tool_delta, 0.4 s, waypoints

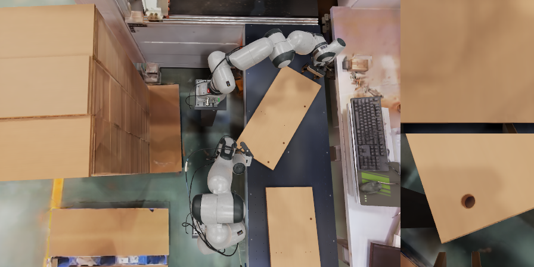R 244 1469 113, 10 93 36, 57 24 -78, 26. L 812 1509 673, -15 96 -22, -84 -1 54, 84. Camera 1513, 0 99 15, 100 0 0

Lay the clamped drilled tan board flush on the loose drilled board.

R518511505509513540515 L500500500500500500499
